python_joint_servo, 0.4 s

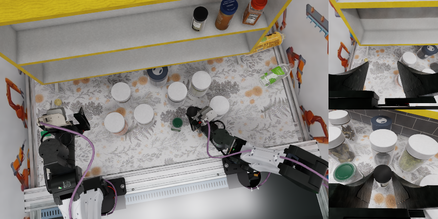R joints 53 65 4 49 26 5, 237 -115 88, 88 44 -18, 45 -89 2, 44. L joints 5 36 48 -23 5 1, 274 315 287, 97 -2 -22, -2 -100 0, 77. Camera 36 42 1130, 22 -4 -98, -18 -98 0
right.servo_j([0.931, 1.139, 0.078, 0.858, 0.447, 0.081])
right.gripper.move(0.044)
left.servo_j([0.089, 0.635, 0.844, -0.404, 0.087, 0.020])
left.gripper.move(0.077)

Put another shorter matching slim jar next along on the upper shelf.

right.servo_j([1.063, 0.751, 0.344, 0.242, 0.667, 0.102])
right.gripper.move(0.000)
left.gripper.move(0.076)
